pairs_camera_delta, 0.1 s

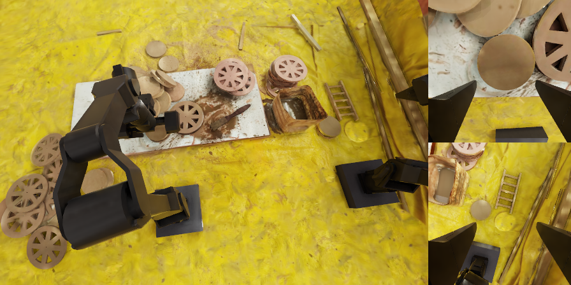R 512 -136 457, -11 3 99, 93 -36 11, 86. L -194 -31 595, 1 29 96, 99 -12 3, 86. Camera 609, -1 -30 -95

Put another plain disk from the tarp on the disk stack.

R: position x=+0 y=+0 z=+0 grip=-1 | L: position x=-26 y=+22 z=-22 rotation rx=+0.8 ry=-3.0 rz=-10.5 grip=+1
